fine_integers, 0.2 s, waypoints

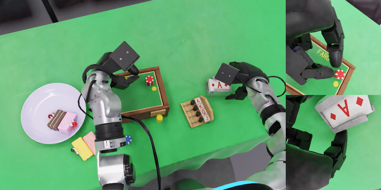R 315 -320 29, 7 29 -95, 93 -36 -3, 68, tips 10 38 133, 9 119 129, -32 41 64. L 379 -29 167, -28 -70 -66, -96 24 15, 6, tips 7 -79 119, 7 -92 127, -39 -44 57. Camera 72 59 771, 38 -13 -92, -34 -94 0
31480,-32035,2909,-24128,-16538,-3356,6840,994,3790,13337,886,11865,12869,-3181,4142,6406,37857,-2896,16739,15067,-17905,5070,605,711,-7862,11917,711,-9184,12711,-3901,-4358,5686

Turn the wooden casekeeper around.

31381,-31975,5701,-24116,-16531,-3376,7496,1003,3831,13340,896,11826,12870,-3181,4143,6404,37846,-2905,16726,15062,-17889,5058,290,706,-7837,11927,703,-9217,12724,-3901,-4358,5684
